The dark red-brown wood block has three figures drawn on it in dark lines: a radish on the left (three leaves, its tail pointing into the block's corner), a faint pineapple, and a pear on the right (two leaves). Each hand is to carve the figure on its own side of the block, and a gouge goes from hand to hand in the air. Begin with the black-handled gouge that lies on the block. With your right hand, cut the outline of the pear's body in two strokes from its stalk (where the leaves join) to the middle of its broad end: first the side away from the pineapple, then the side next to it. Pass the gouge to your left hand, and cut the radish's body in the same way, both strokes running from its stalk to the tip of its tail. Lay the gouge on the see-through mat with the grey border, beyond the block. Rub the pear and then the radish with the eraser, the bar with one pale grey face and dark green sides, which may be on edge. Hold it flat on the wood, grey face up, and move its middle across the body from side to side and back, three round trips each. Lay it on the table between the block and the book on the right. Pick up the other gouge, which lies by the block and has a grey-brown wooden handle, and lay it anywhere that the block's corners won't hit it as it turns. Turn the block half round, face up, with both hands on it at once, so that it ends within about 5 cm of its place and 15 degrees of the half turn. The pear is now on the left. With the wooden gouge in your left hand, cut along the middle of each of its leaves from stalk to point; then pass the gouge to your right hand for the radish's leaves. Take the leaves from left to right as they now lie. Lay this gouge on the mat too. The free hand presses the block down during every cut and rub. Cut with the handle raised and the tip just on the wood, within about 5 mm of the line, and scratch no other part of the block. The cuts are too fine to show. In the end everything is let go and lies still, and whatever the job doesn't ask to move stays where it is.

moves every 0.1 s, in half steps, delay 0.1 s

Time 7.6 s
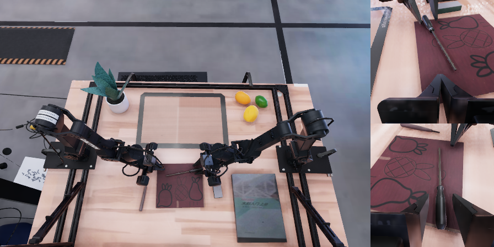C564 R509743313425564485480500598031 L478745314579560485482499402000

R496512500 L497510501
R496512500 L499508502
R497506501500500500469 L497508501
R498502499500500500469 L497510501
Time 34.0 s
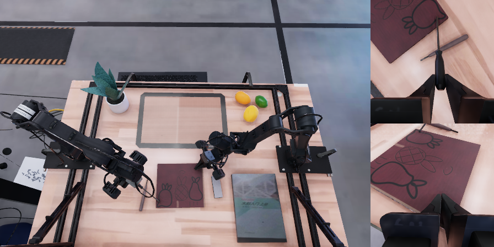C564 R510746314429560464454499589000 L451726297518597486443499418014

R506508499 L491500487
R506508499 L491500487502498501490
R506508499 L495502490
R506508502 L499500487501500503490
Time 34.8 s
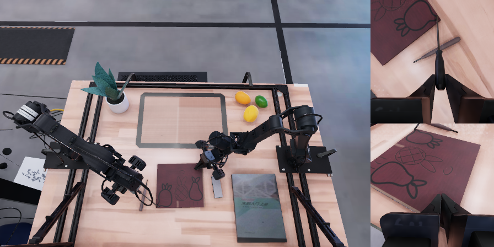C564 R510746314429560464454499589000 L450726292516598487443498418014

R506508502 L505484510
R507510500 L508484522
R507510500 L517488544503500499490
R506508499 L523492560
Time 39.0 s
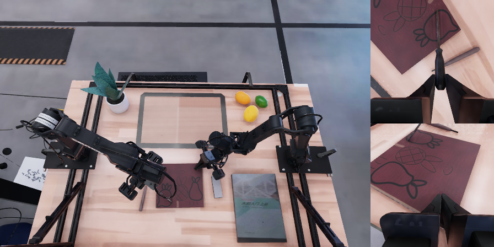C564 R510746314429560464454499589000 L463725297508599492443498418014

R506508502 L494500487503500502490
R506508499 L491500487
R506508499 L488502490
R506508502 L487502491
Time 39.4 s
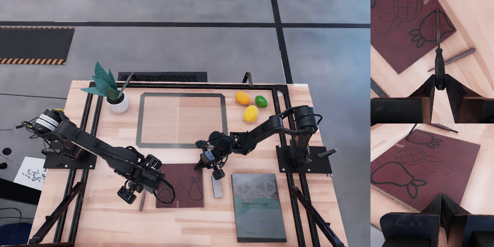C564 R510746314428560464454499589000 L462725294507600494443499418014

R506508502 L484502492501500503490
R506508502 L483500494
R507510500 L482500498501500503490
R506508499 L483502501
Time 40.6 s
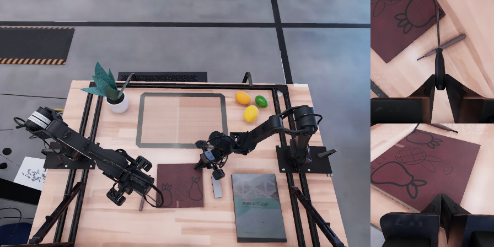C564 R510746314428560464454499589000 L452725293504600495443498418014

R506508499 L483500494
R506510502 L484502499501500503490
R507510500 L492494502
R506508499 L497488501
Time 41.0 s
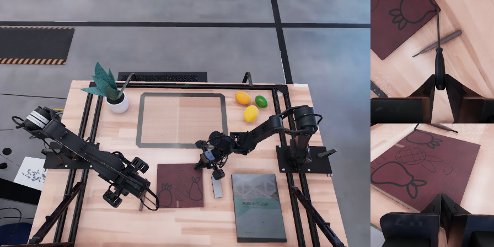C564 R510746314428560464454499589000 L450725292503600496443499418014

R506508499 L500480500
R506508502 L498476499
R506508502 L500484500
R506506499 L500494500
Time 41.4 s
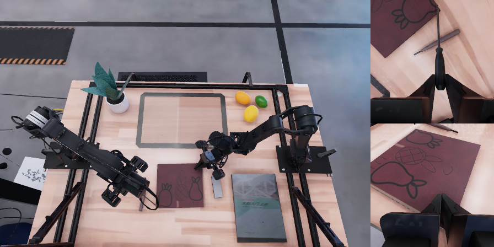C564 R510746314428560464454499589000 L449722292503600496443499418014

R506508499
R506508499
R506508502
R506510502
R506510502
R506508499
R509488501 L499480502
R512470503 L499460502
R516448501501496498514 L499460521499492494490
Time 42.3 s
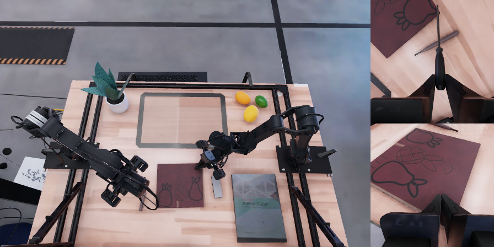C564 R511745315430561464455500589000 L450719292503600496443499418014

R518434497503488499506 L497472541499484490490
R528456482509464494509 L501498569499472483490
R537482469515444491500 L503516588501466477490
R540496459518434490516 L508528595499464476490
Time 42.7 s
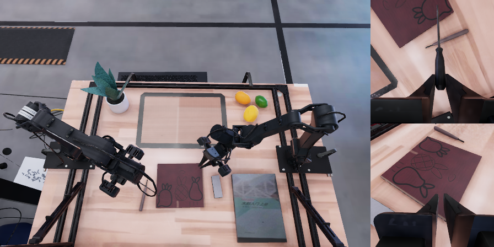C564 R515735313438565456441498581008 L449715302511599496454502411014

R541498458518432490512 L509530594499464476490
R540500459518430490517 L513530591497464475490
R541502462518430490511 L516530586497464475490
R541500462517432492517 L519528586498464473490
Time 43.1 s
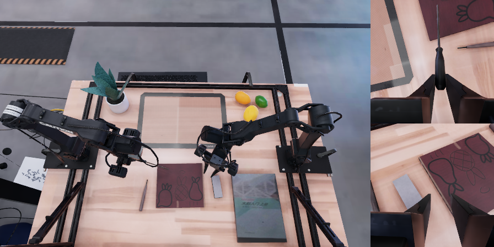C564 R523734304468574442410495543028 L451721321529596500480506402014

R541500462517434492511 L518530587500464474490
R535498468514442493513 L517530589499464476490
R530500476514450493508 L515530588497464475490
R520500484510466495507 L513528587497464475490
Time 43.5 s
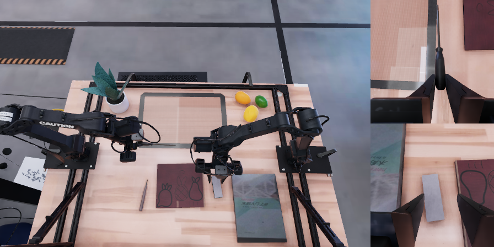C564 R530734297498582442400497500046 L454727338545589509506507400014

R515502488507478497500 L512528589497466475490
R506500494501490498500 L515528588497466475490
L515528588497466475490
L513536565500474481490
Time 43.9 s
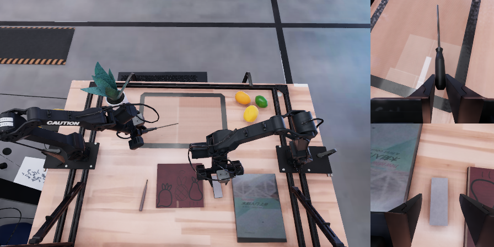C564 R532734294507584446401500487050 L457733356556580520531502405014

L511546545500482488490
L506550520499492494490
L502550508
L500534500
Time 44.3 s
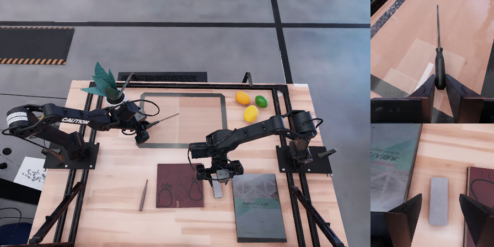C564 R532734294507584446401500486050 L459741364560576527542499409014

L499520497
L498514499
L499512502
L499508502
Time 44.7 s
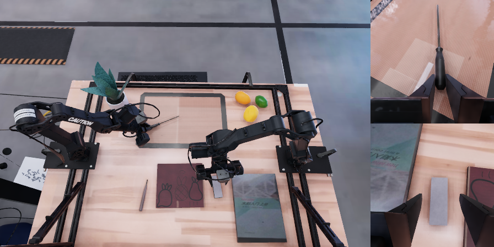C564 R532734294507584446401500486050 L459746363560576526542499409014

L500504500
hold
hold
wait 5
R500520500 L498500499500500500517
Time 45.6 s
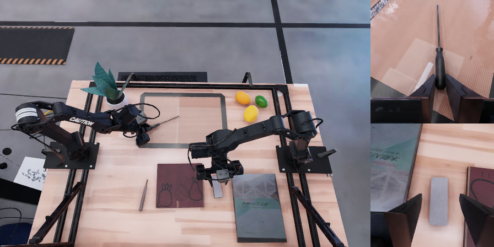C564 R532734294507584446401500486050 L458746363560576526542499409014

R500540500502502501500 L500500500500500500517
R500544500 L500500500500500500515
R499538502500504500500
R499528502 L500478500
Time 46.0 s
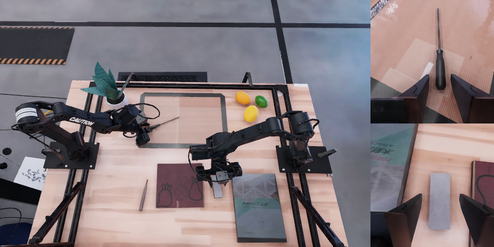C564 R532741295506584446401499487050 L458746363560576526542499409030

R500522500 L500458500
R498518499 L508442491501510498500
R500518500 L514440478499522497500
R500510500 L530464453499546494494
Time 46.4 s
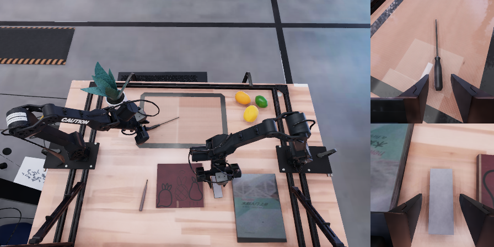C564 R532745295506584446401500488050 L459738362561576524538498408030

L546488432498564492494
R500500500501500498460 L553502425498574489491
R500500500501500498460 L553500425498574489494
R498500499500500500461 L550502425499574490492
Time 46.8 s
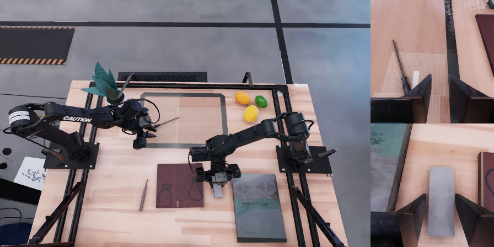C564 R532746295506584446401500489036 L469736349569572493496494400022

R500500500500500500468 L550502423498574492495
R500500500500500500467 L549502424497572491492
R501500498500500500467 L549500424497572491494
R500480500 L549500424498574489494
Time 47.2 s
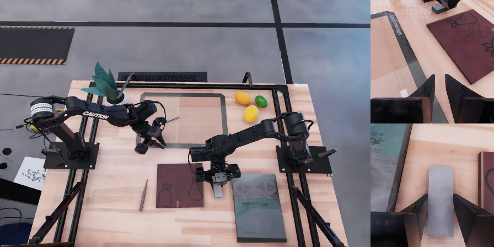C564 R532746295506584446401500489033 L479736334561566457447494415012

R500458500 L549500424498574489500
R488454497499518502490 L546502425498572489500
R478464493499534502490 L544500428499570490500
R463482488500556500490 L529524455499546494495
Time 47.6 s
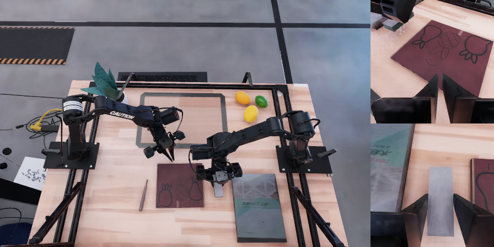C564 R531740295502584446400500496033 L489736318537561430412498452006

R454492487498570499490 L514550478499522497495
R449498486498576499490 L507548497
R450498489499576502490 L504534498
R450498489500576500490 L500522500
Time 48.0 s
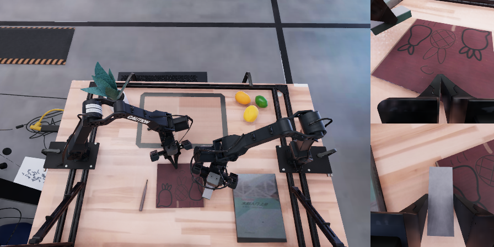C564 R522738293477584450409501543033 L491744314526560424406499466000

R453498489500576500490 L496518500
R454498487497576501490 L494514501
R452498490497576501490 L494514501
R453498491500574500490 L493518500
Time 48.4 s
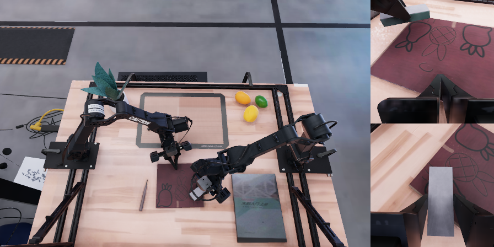C564 R513738290455584469443500582033 L491746313527559424406500467000

R453496491500574500490 L493520500
R461498494499564502490 L493524500
R467498496499552502490 L490526501
R500500500500500500490 L500500500500500500500
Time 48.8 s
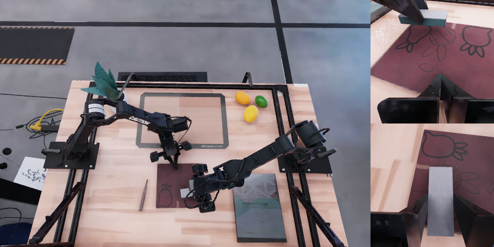C564 R505738289446584493487500599033 L491746313528556422406501467000

R500500500500500500490 L500500500500500500500
L494506501
R492496497499508502490 L494506501
L494504501
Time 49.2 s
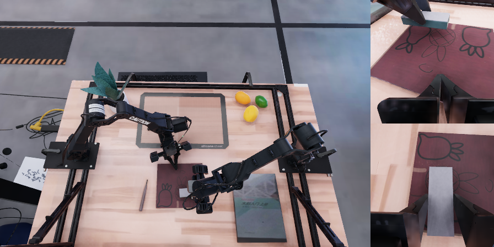C564 R504739289446584495492500600033 L491746313528556422406501467000

L496504502
L497504501
L497504501
hold
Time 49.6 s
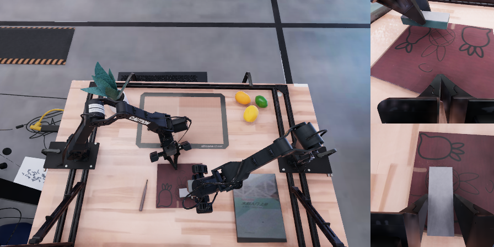C564 R504739289446584494490500600033 L491746313528556422406501467000

R497506498502504501490 L497506501
R495512497502508501490 L496510502
R495516497500508500490 L494512501
R493516496500508500490 L493512500
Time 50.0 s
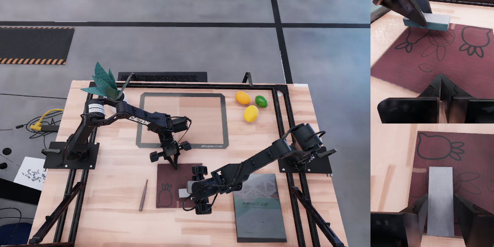C564 R504740289446584497493500600033 L491746313528556422406501467000

R495516497500506500490 L493514500
R494512498500506500490 L492514502
R499506497 L492514502
L493514500
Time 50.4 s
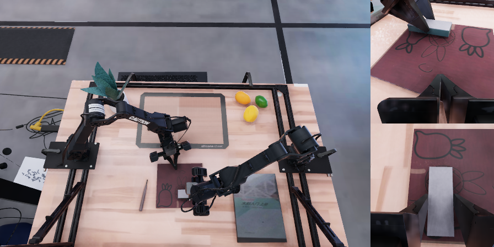C564 R503743288445584499498500600033 L491746313529555422406502467000

L494512501
L494512501
L494514501
L494514501
L493512500
L494512501
L493514503
L494514501
L494512501
L493512500
L494514501
R499502502500500507490 L493514503
R499504502499500513490 L494512501
R500504500498500525490 L494512501
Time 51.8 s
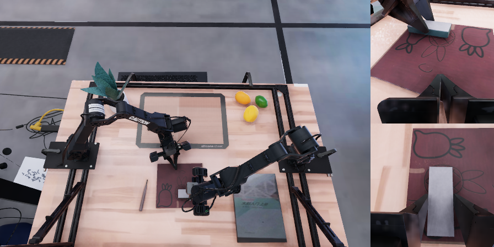C564 R503743289443582499499500600033 L491746313529555422406502467000

R498502499499500535490 L494514501
R500502500501500539490 L494512501
R500500500500500540490 L494512501
R500502500500500526490 L494512501
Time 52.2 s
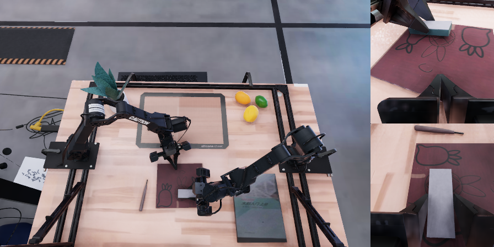C564 R503743288425566499499500600033 L491746313529555422406502467000

R500504500501500510490 L494514501
R500504500501500484490 L493512500
R503508499501500465490 L494512501
R510504499501500472490 L494514501
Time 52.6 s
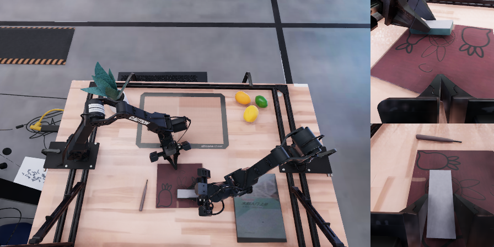C564 R502743288424565500498499600033 L491746313529555422406502467000

R519502500499500490490 L494512501
R519502500 L494512501
R519500500499500497490 L494512501
R520500499 L494512501
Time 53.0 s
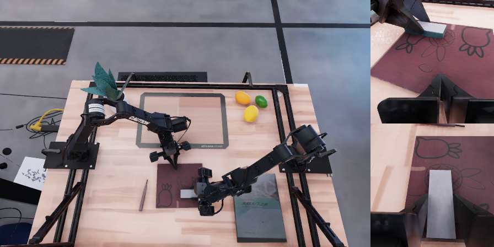C564 R506744289430572499498499600033 L491746313529555422406502467000

R520500499 L494512501
R520502499499500497490 L494512501
R512500500 L494512501
R513500501 L494512501
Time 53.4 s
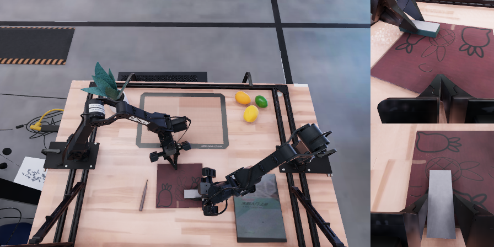C564 R510744289431573499498499600033 L491746313529555422406502467000

R517500499 L494512501
R520502499499500497490 L494514501
R520500499 L494514501
R520500499499500497490 L493512500
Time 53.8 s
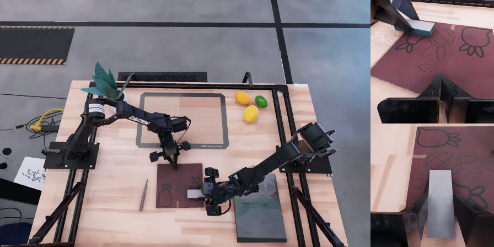C564 R513744289432574499498500600033 L491746313529555422406502467000

R522502500 L494512501
R521502501500500496490 L494514501
R513502501 L494512501
R498502499 L493512503
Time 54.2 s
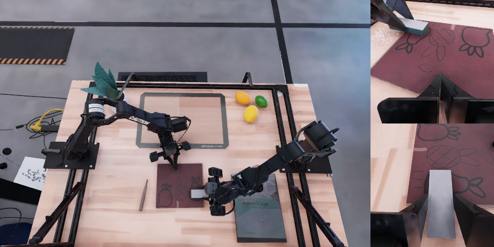C564 R517744289434575499498500600033 L491746313529555422406502467000

R485500497 L494512501
R479500499 L494512501
R478500500499500497490 L494512501
R480500501 L494512501
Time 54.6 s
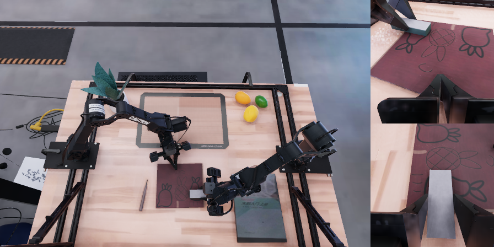C564 R514743288434575499499500600033 L491746313529555422406502467000

R479498499 L494512501
R481500497501498498490 L494512501
R487500499 L494512501
R487500499499500497490 L494512501
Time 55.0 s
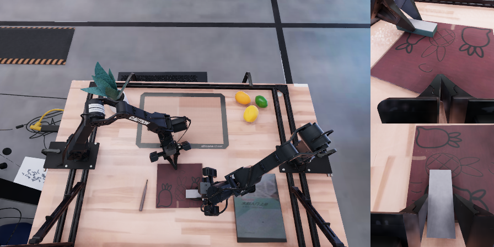C564 R511743288435576499498500600033 L491746313529555422406502467000

R482500498 L494512501
R479500499499500497490 L494512501
R479500499 L494512501
R478500500501500498490 L493512503
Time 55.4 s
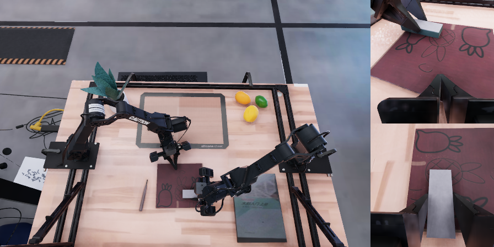C564 R507743288436577499499500600033 L491746313529555422406502467000

R481502500500500496490 L494512501
R479500499 L494512501
R484502499 L494512501
R498500499 L494512501
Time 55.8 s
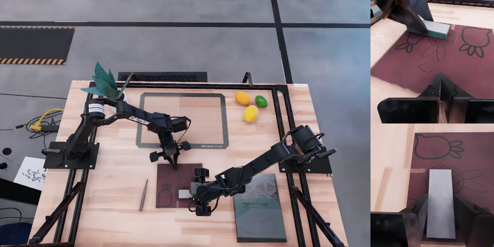C564 R503743288438578499499500600033 L491746313529555422406502467000

R514502500501500498490 L494514501
R522504500 L494514501
R522502500500500496490 L494512501
R522504500 L493512503
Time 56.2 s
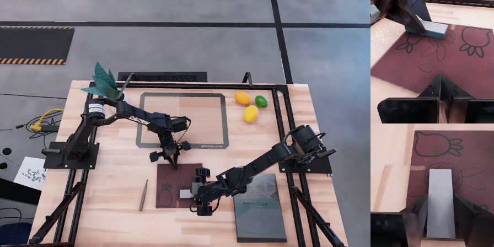C564 R505743289438579499498499600033 L491746313529555422406502467000

R522504500 L494512501
R523504501 L494514501
R519502500499500497490 L494512501
R516502501 L494512501
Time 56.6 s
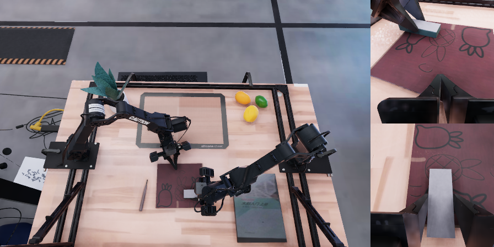C564 R509743289439580499498500600033 L491746313529555422406502467000

R517502499499500497490 L494512501
R522502500 L494512501
R522502500500500496490 L494512501
R522502500 L494512501
